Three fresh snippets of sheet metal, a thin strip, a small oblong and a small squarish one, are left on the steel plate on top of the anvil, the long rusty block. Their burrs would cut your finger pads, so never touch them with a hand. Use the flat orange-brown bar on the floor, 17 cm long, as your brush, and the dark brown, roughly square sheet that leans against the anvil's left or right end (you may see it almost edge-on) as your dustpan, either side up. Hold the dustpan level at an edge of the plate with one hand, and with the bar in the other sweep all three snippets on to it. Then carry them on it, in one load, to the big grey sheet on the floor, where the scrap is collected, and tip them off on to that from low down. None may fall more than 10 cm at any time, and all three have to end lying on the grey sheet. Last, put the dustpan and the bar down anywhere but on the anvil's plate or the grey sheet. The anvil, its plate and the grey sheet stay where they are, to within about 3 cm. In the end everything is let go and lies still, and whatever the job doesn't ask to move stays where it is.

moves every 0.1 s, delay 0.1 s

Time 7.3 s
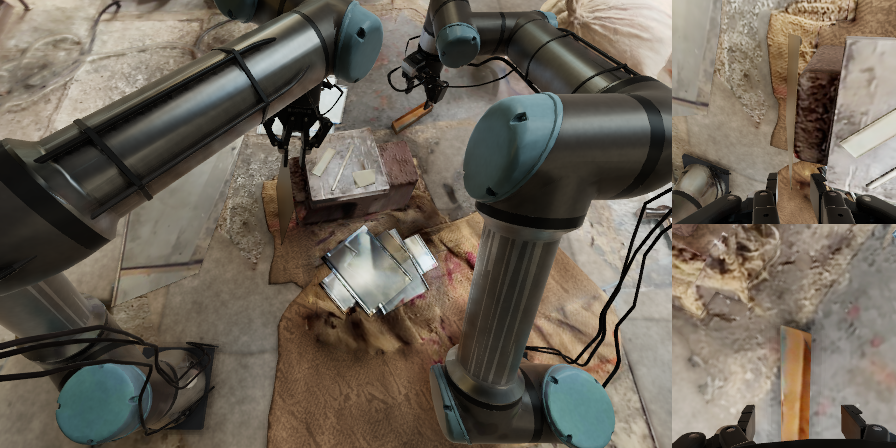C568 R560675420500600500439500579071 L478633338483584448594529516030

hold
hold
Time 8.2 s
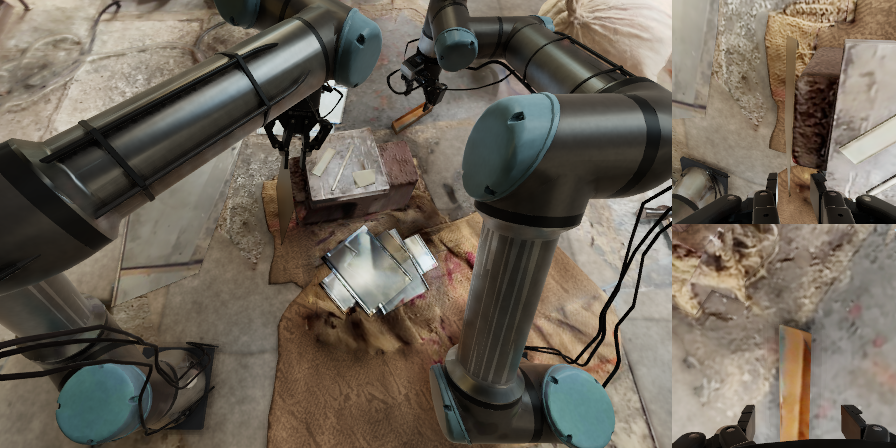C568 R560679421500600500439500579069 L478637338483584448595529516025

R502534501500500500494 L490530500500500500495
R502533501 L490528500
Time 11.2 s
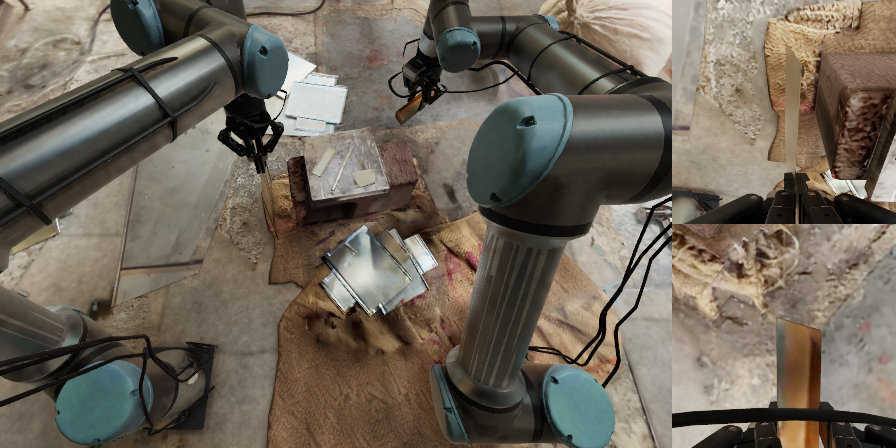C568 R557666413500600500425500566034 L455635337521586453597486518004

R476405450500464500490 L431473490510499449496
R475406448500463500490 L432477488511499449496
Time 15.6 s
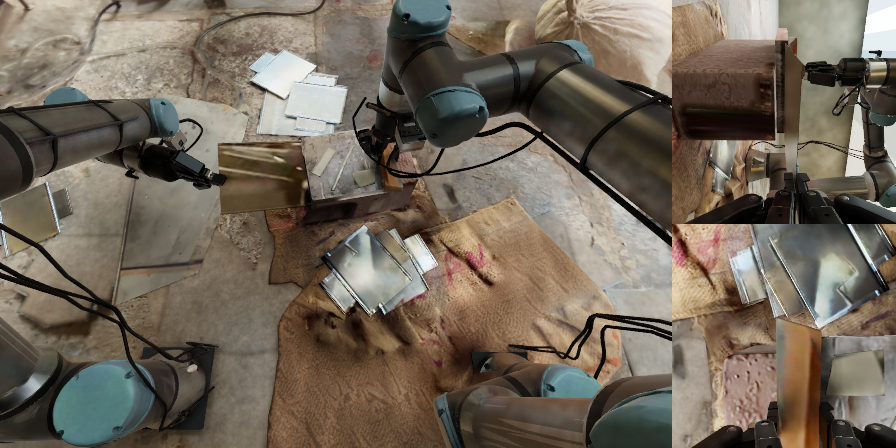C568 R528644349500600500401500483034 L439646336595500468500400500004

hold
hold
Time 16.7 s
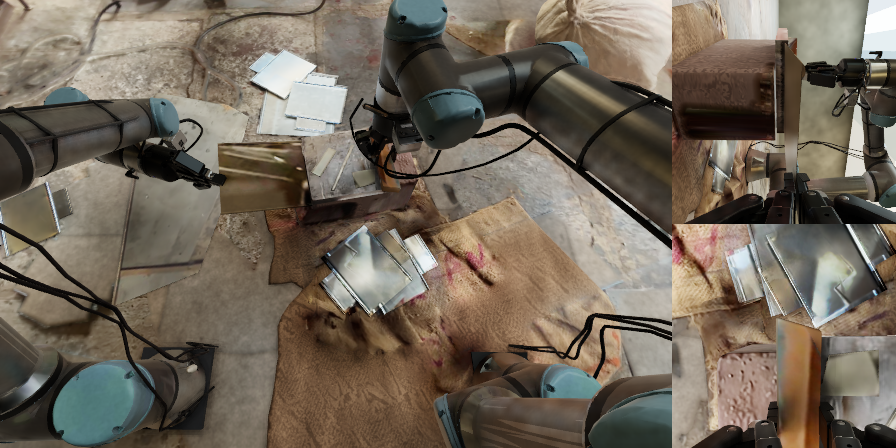C568 R526644348500600501402500482034 L439646336595500468500400500004

R473500495
R471500494
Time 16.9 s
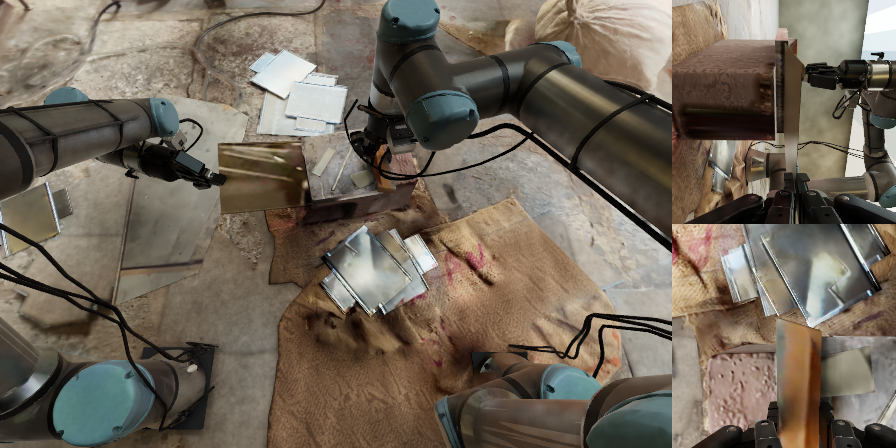C568 R523644348500600501402500482034 L439646336595500468500400500004

R469500494
R469501494
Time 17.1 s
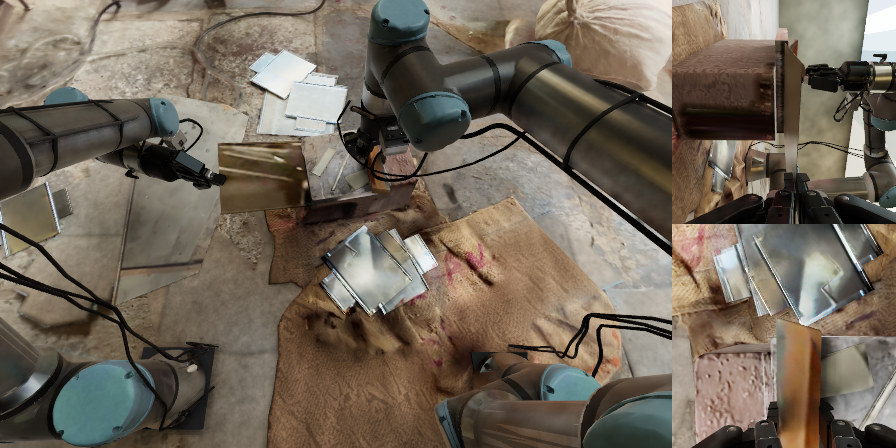C568 R519644347500600501402500482034 L439646336595500468500400500004

R468501494
R468501494
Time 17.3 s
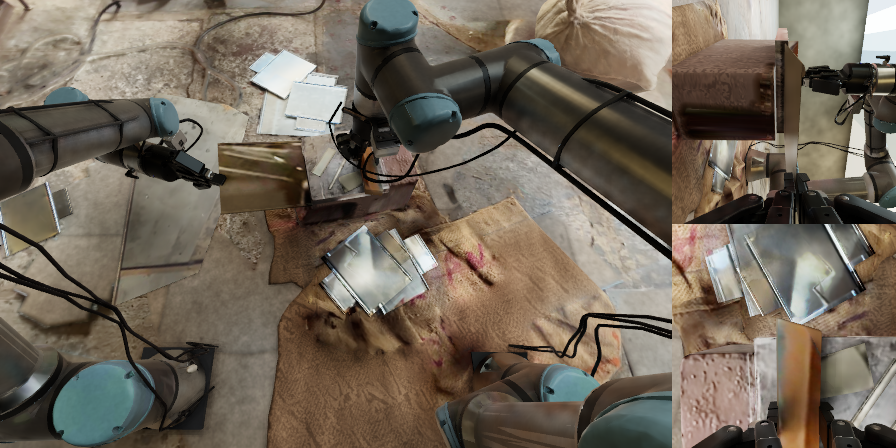C568 R515644346500600501402500482034 L439646336595500468500400500004

R468500494
R469500494
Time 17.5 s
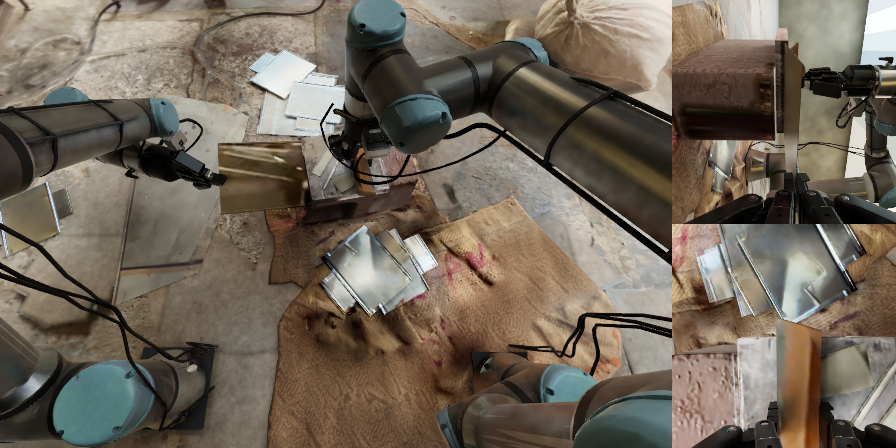C568 R511644346500600501402500482034 L439646336595500468500400500004

R469500493
R469500493
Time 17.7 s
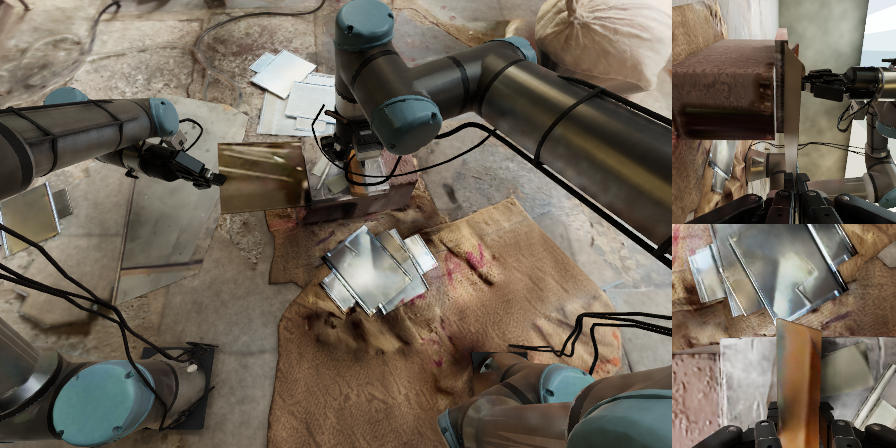C568 R508644345500600501402500482034 L439646336595500468500400500004

R469500493
R468501494
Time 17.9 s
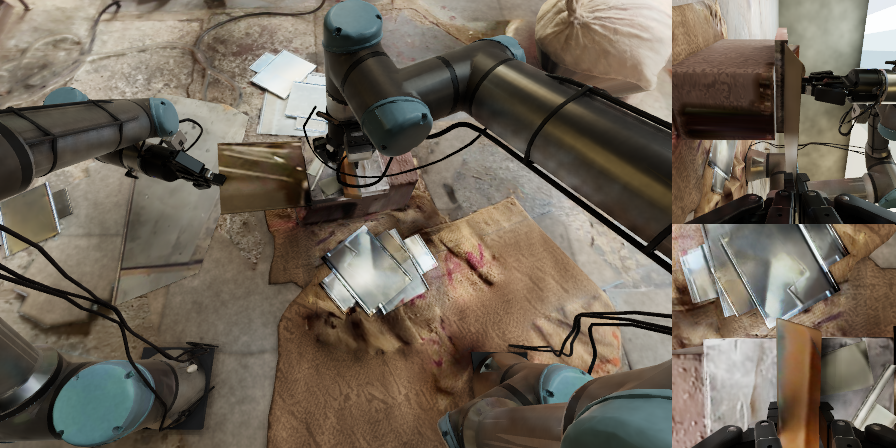C568 R504644344500600501402500482034 L439646336595500468500400500004

R468501494
R468501494
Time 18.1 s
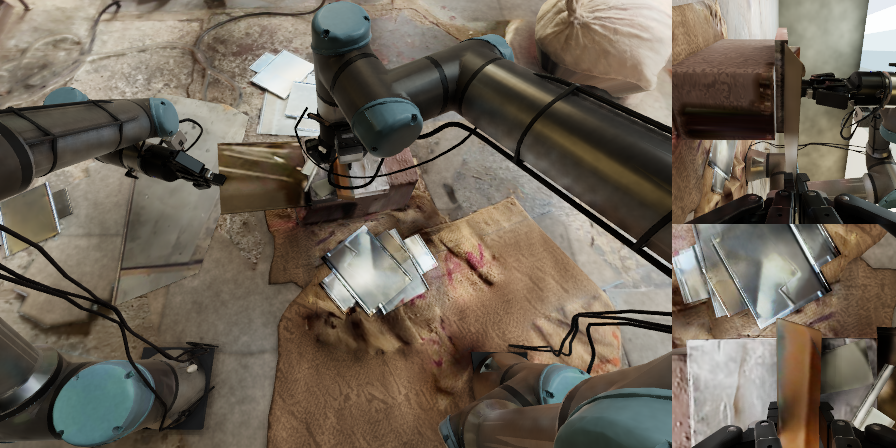C568 R501644344500600501402500482034 L439646336595500468500400500004

R469500494 L500499500
R469500494
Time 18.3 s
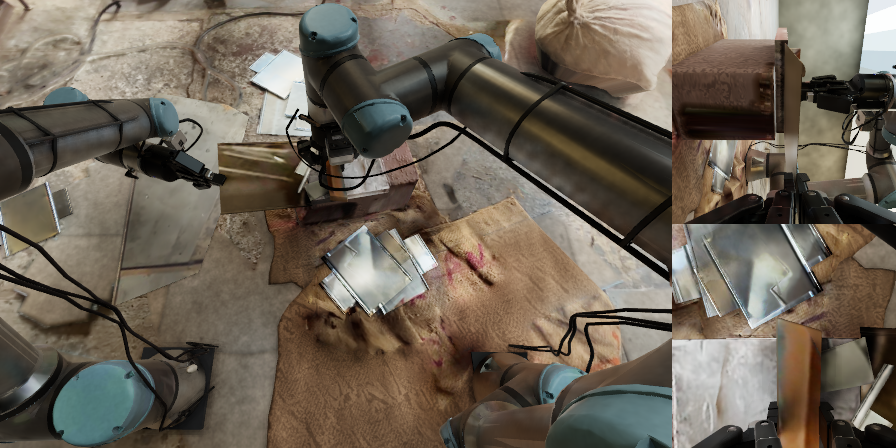C568 R497644343500600501402500482034 L439646336595500468500400500004

R469500494
R470500494
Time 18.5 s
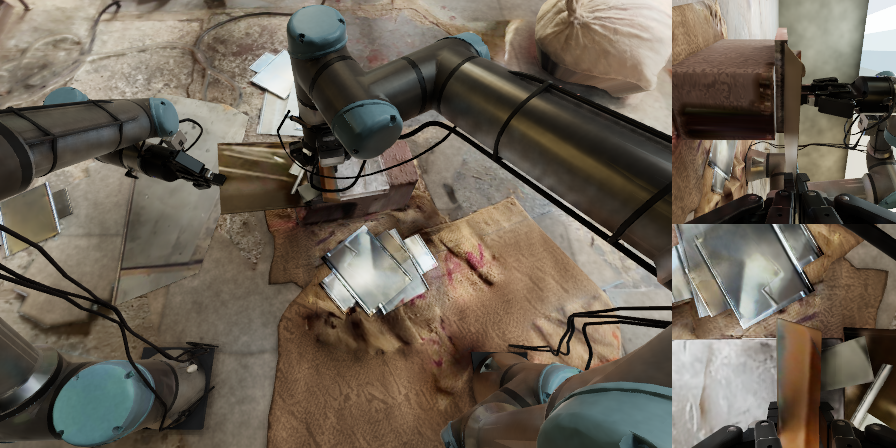C568 R493644342500600501402500482034 L439646336595500468500400500004

R471501494
R474501495
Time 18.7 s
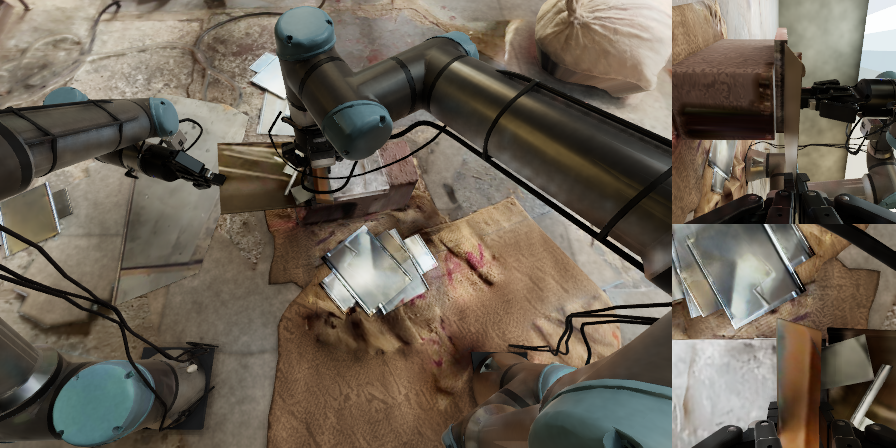C568 R490644341500600501402500482034 L439646336595500468500400500004

R477501495
R483501496
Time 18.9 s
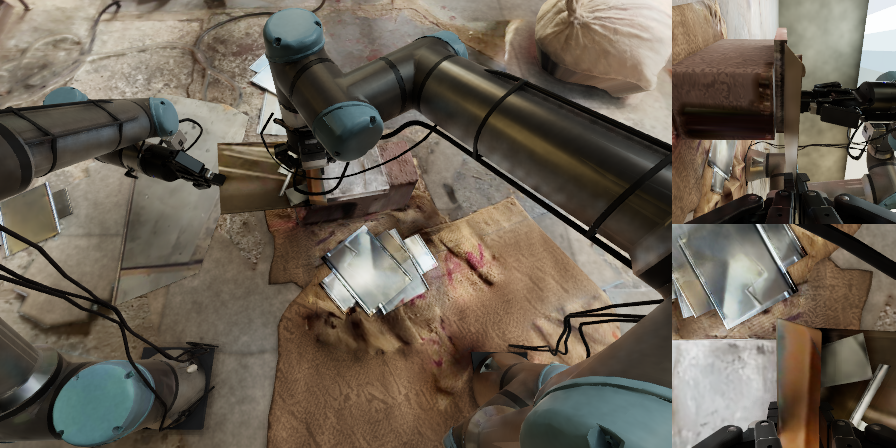C568 R486644341500600501402500482034 L439646336595500468500400500004

R487500497
R492500498
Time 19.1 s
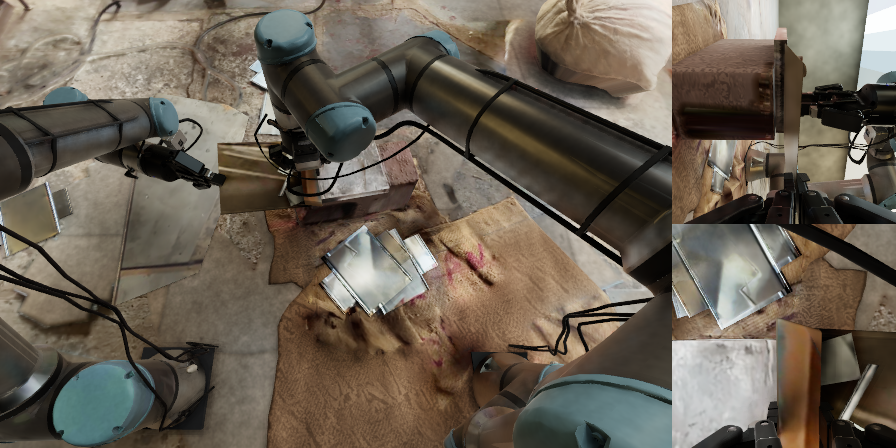C568 R484644340500600501402500482034 L439646336595500468500400500004

R495500499
R497501499
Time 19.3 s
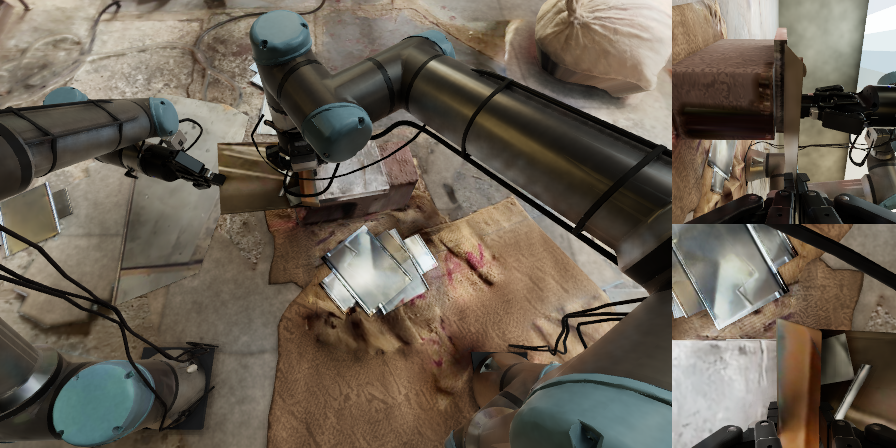C568 R483644340500600501402500482034 L439646336595500468500400500004

hold
hold
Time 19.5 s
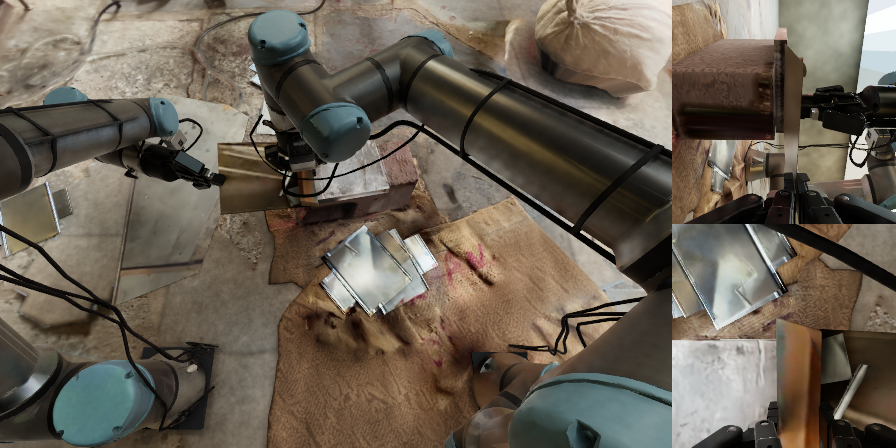C568 R483644340500600501402500482034 L439646336595500468500400500004

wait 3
R501498500
R501497500
R502491501 L499500500
R504485501 L498500500
R509478506 L492500499
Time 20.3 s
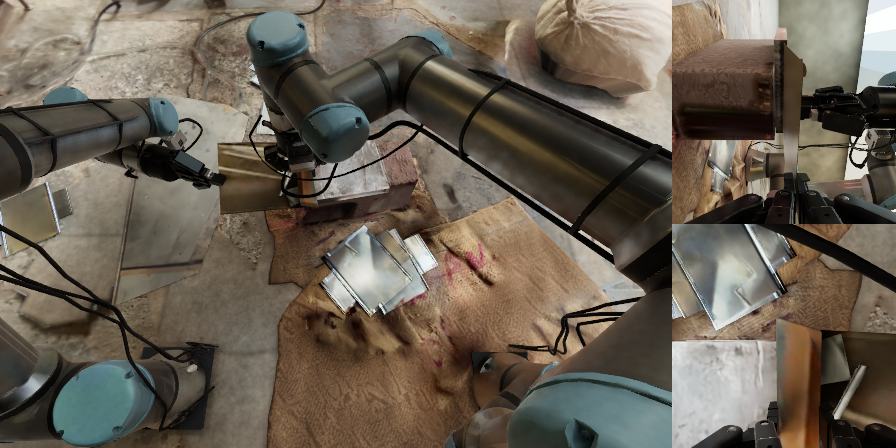C568 R483644340500600501402500482034 L439646336595500468500400500004

R514473511500502500490 L486500498500500499496
R524473521500506500490 L474500499500499498496
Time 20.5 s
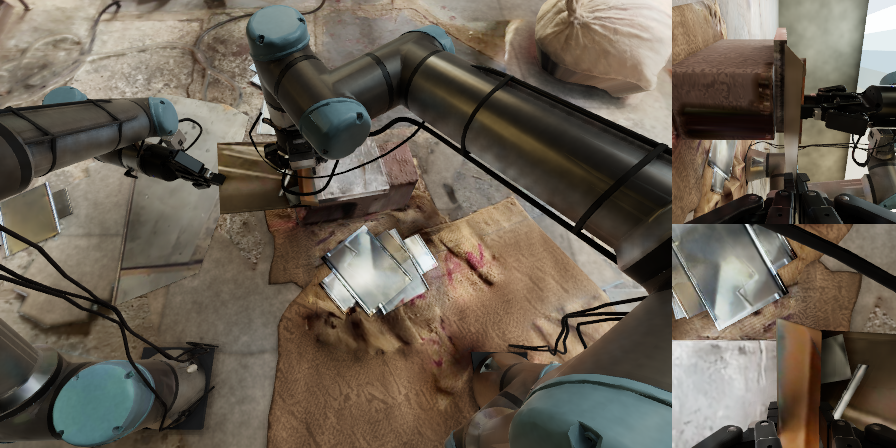C568 R484641341500600501402500482034 L438646336595500468500400499004

R532474530500509500490 L464501500500498498496
R542480541500513500490 L452502505500495498496
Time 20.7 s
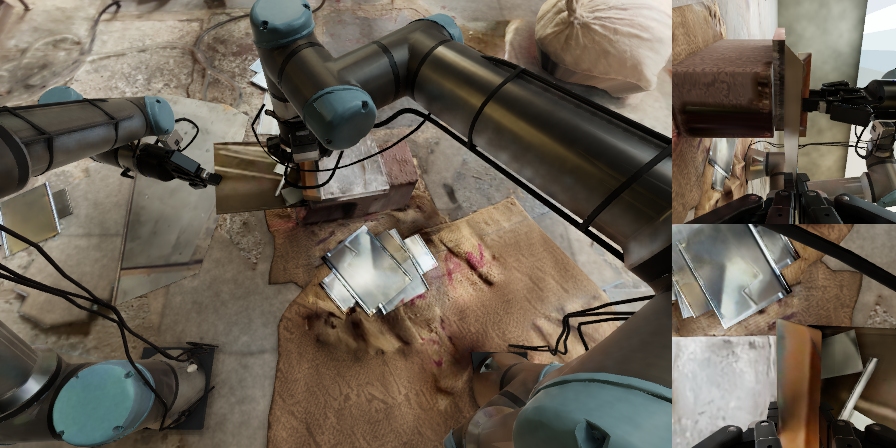C568 R487638343500600500401500485034 L435645336595500468499400499004

R549485550500516500490 L443503509500493498496
R555490556500518500490 L435503514500491498496
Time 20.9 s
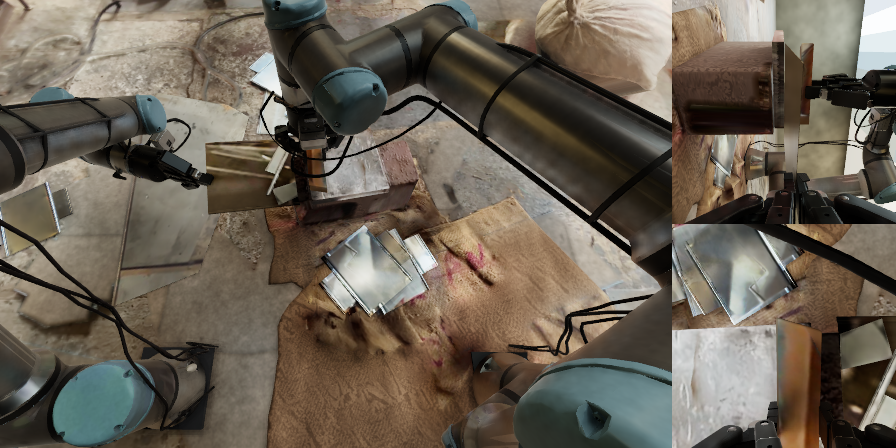C568 R492636348500600500400500490034 L429646336596499470499400499004

R558494560500520500490 L429503517500489498496
R560497562500520500490 L426504520500488498496
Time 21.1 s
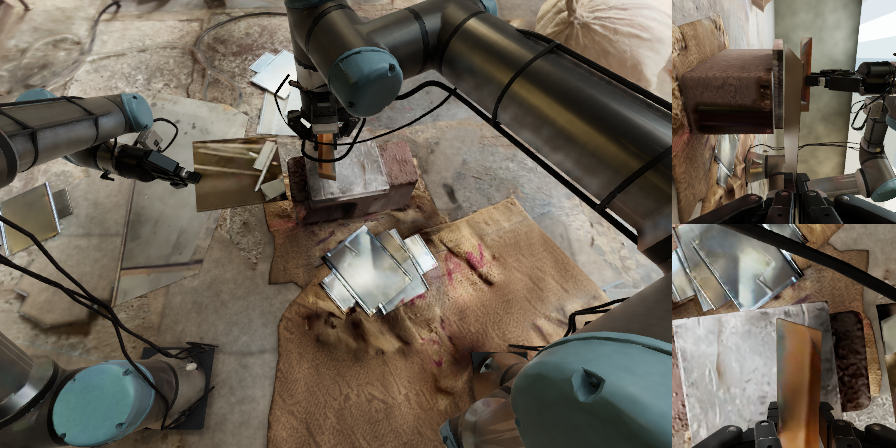C568 R498635355500600500400500498034 L421646338597498474498400499004

R560498563500521500490 L424505521500487499496
R561498564500521500490 L424509523500487499496
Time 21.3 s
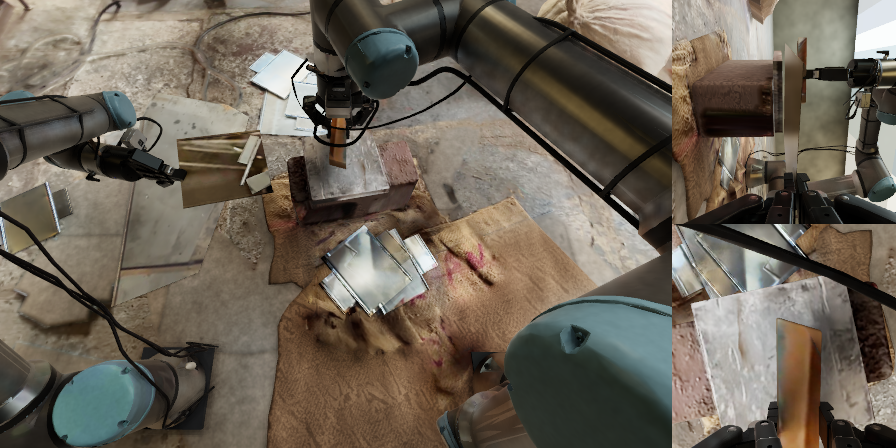C568 R505635363500600500400500506034 L412646341598498479497400498004

R561498564500521500490 L425512524500487499496
R561501564500521500490 L425516525499488499496
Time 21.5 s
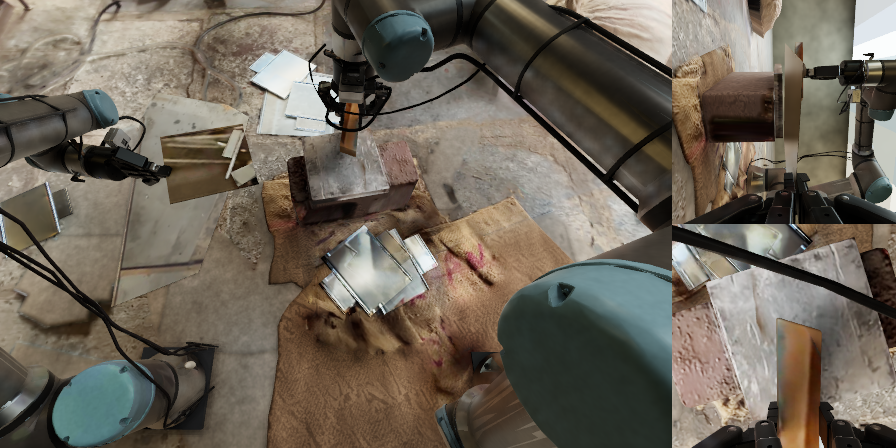C568 R512635370500600500401500515034 L403647344599498485497400498004

R560503563500521500490 L426520526499488499496
R558511561500522500490 L427523527499489500496
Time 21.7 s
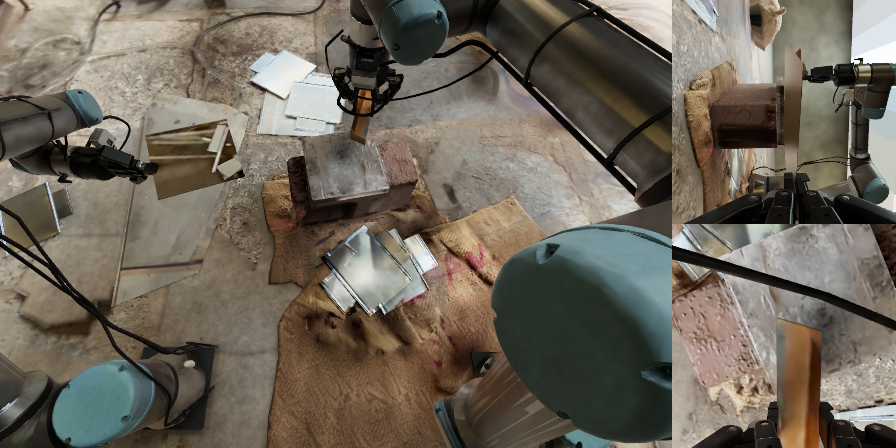C568 R519635378500600500403500524034 L394649347599497490497400498004

R557517559500522500490 L427525527499489500496
R555527556500523500490 L428527528499489500496
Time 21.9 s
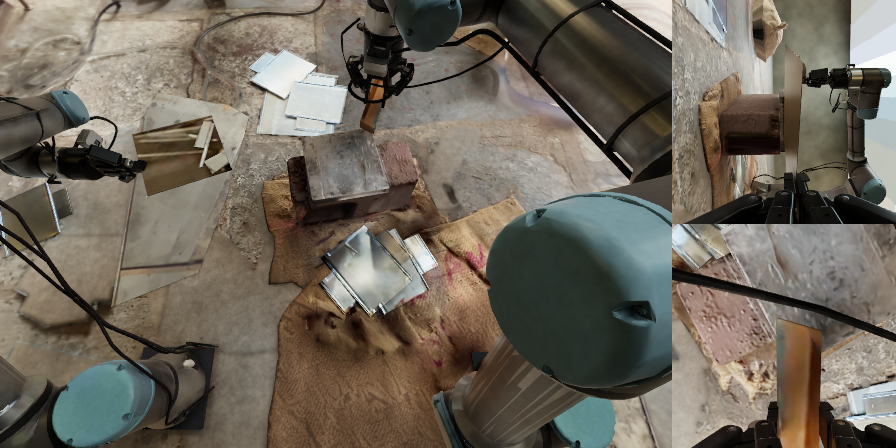C568 R526636385500600500405500532034 L386651350600497494497400498004

R553535554500523500490 L428527528499489500496
R551542552500523500490 L428528528499489500496
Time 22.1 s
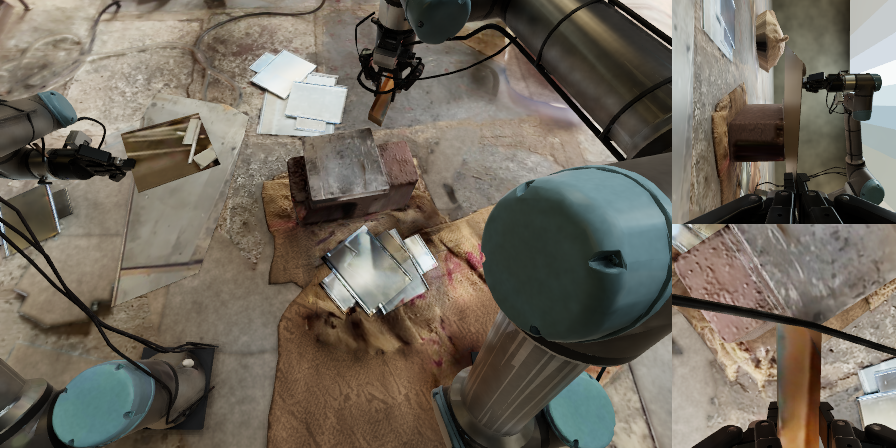C568 R533640392500600500409500541034 L377654353600497499497400498004

R550547551500524500490 L429528528500489500496
R549549550500524500490 L430528528499489500496
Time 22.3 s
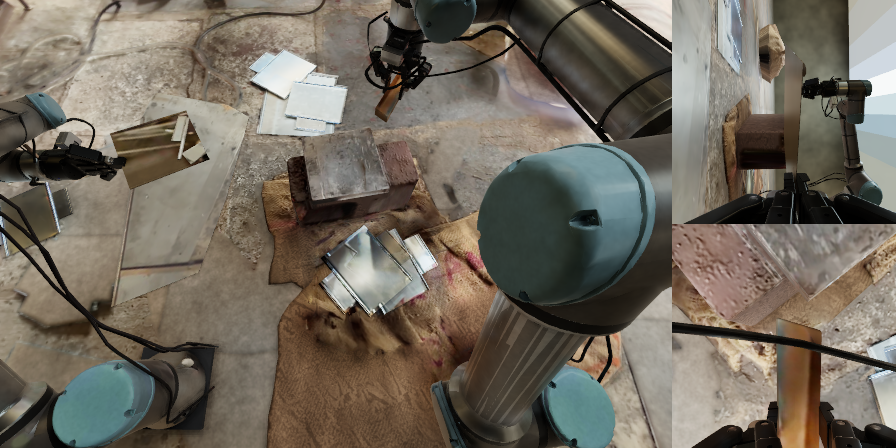C568 R538645398500600500413500550034 L368657357600498503498400498004

R549551550500524500490 L432529528499489500496
R548551549500524500490 L441530525498490502496
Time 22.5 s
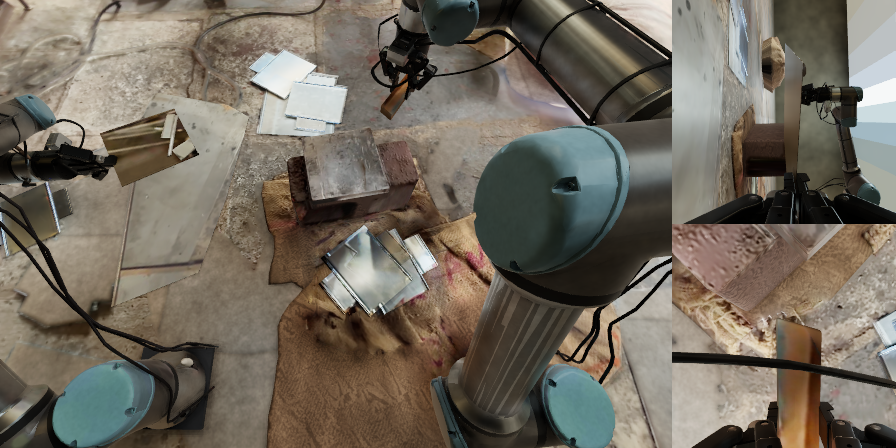C568 R544651404500600500419500558034 L360661360600498508498400498004

R548550548501523500490 L450531521497491503496
R543545543501521501490 L467532515495493506496
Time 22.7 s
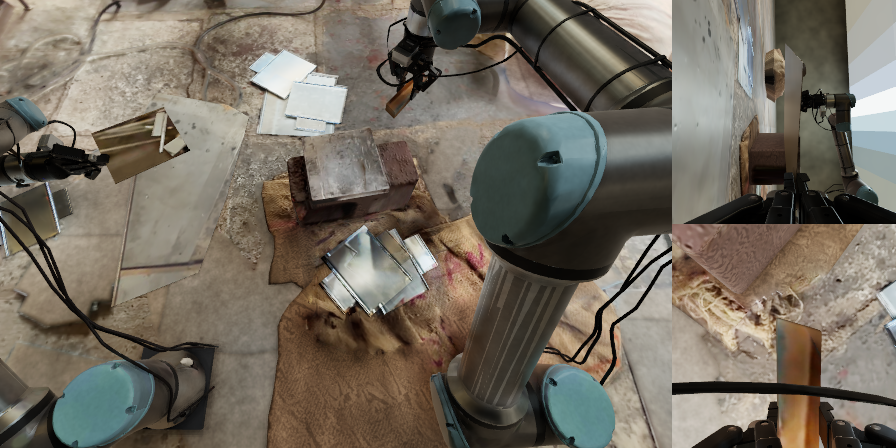C568 R550657410500600500425501566034 L353664363599499512499400498004

R539540538501519501490 L480533509494495508496
R530531530500515501490 L495532503492496510496
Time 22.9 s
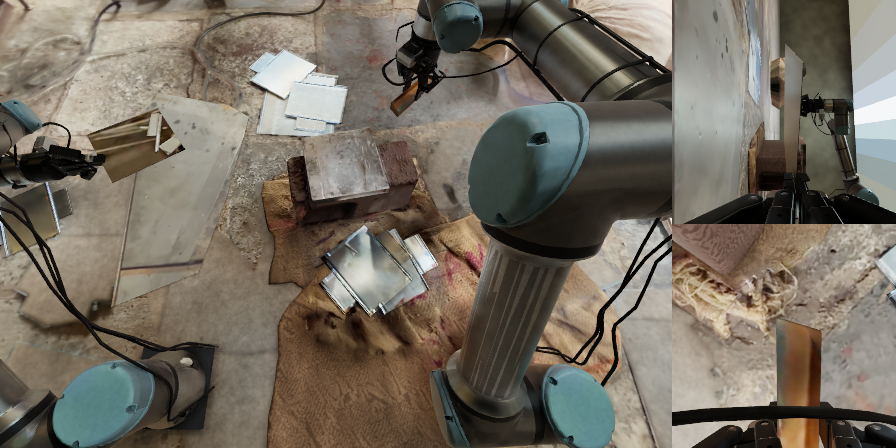C568 R555663415500600500431500572034 L349667365599502515502400500004

R523524523500511500490 L505531498491498511496
R515515515500507500490 L511525495490499512496
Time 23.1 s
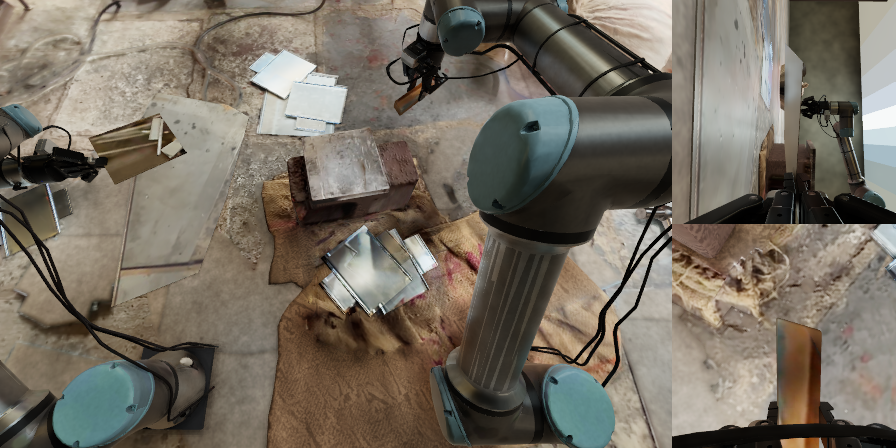C568 R558667419500600500435500576034 L349672365599506516506400504004

R509509509500504500490 L514521493489499513496
R506504505 L517515491489500514496
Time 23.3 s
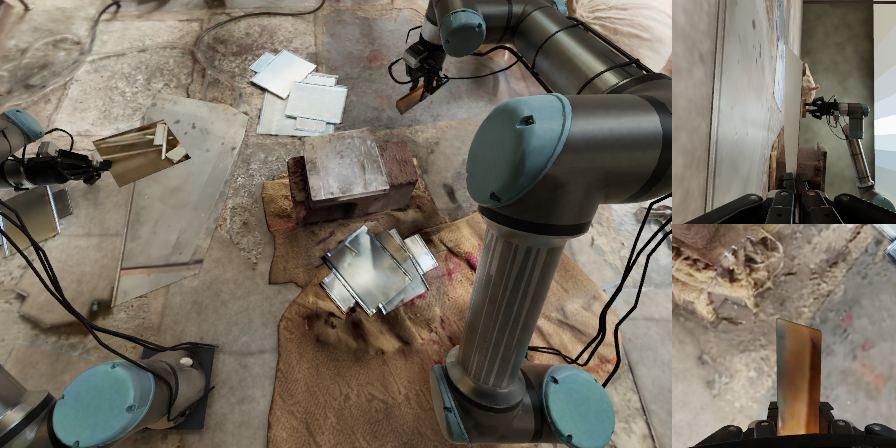C568 R560668420500600500437500578034 L350675365598512516511401508004

R504501503 L518509490488500514496
R502500502 L519500488488500515496
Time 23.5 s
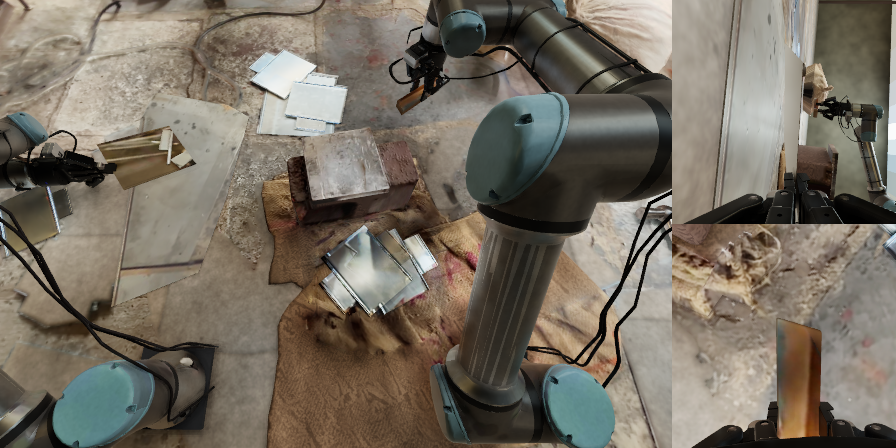C568 R560669421500600500438500578034 L352676364597518515517402513004

R502500501 L519494487488500515496
R501499501 L518487483488500515496
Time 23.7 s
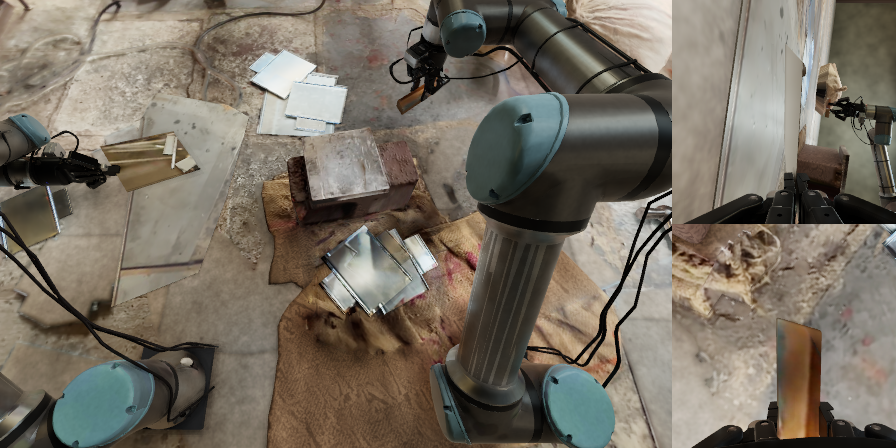C568 R560669421500600500438500578034 L355676362595527514524405519004

L517483480489499514496
L513483474490499513496
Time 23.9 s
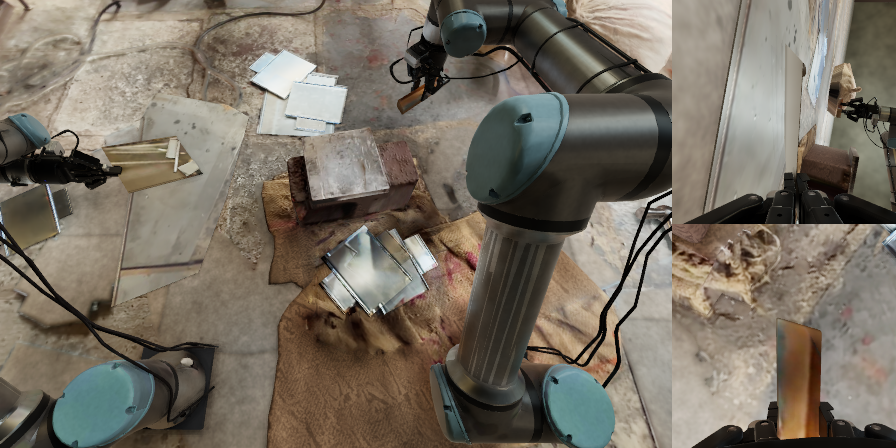C568 R560669421500600500438500578034 L356675361594532513528407522004

L510484468491499511496
L505487461493500509496
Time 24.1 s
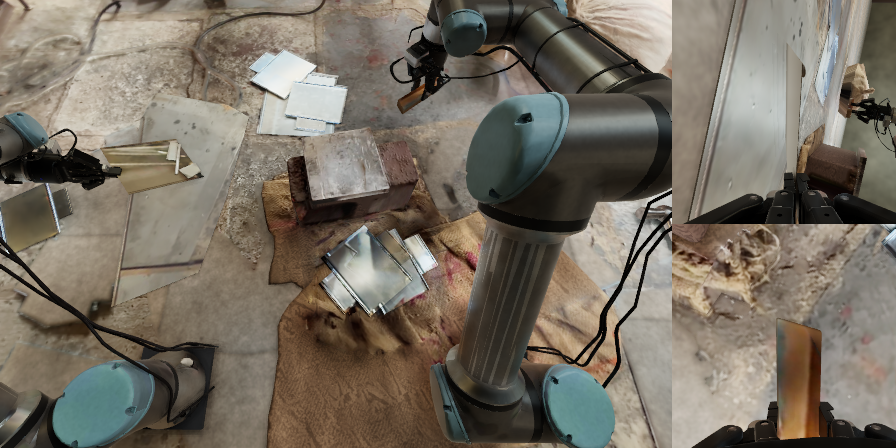C568 R560669421500600500438500578034 L358672358592537512533409526004

L501489455495500507496
L498492451496500505496
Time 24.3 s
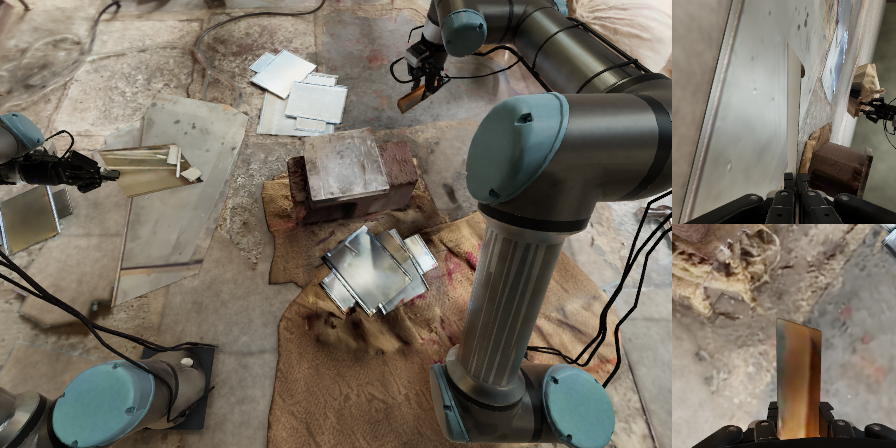C568 R560669421500600500438500578034 L358671353591541510537411528004

L495493448496500504496
L493494447497500504496
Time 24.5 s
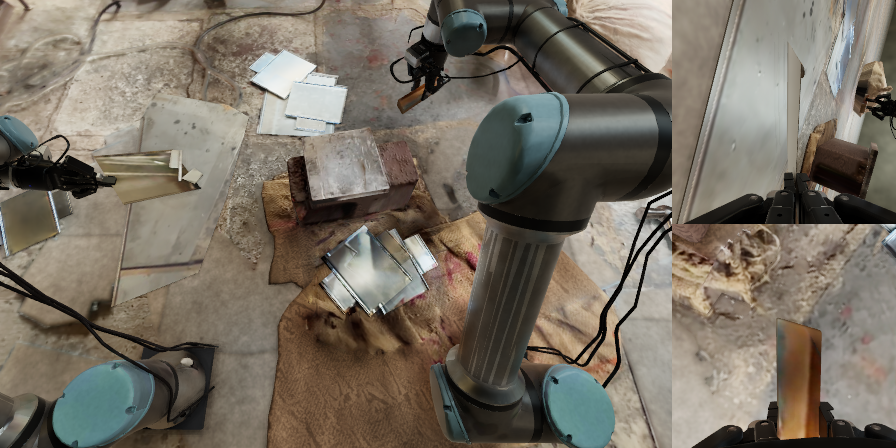C568 R560669421500600500438500578034 L358670347590543510538413530004

L491494447496500504496
L486493447496500504496
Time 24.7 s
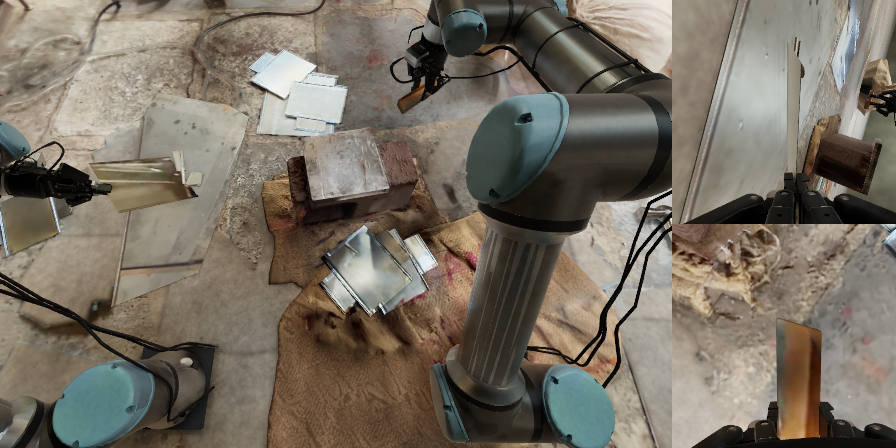C568 R560669421500600500438500578034 L357669339589545509540414531004

L482492448496500504496
L478489450495500505496
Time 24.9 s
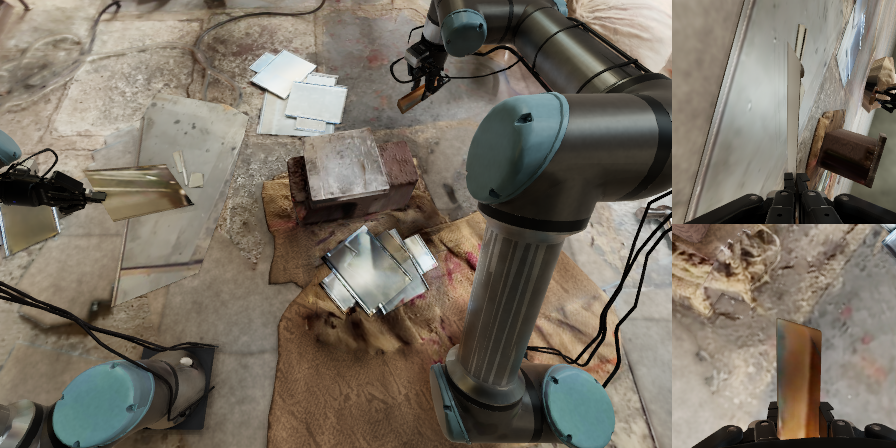C568 R560669421500600500438500578034 L355668335588546508541415532004

L474486453495500506496
L474479458494500507496
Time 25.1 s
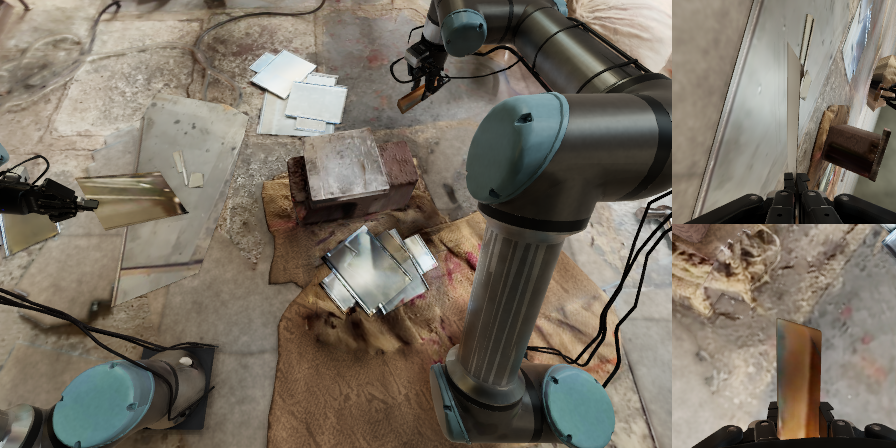C568 R560669421500600500438500578034 L352667329587548508543416534004

L475472463493500508496
L480467472493500508496
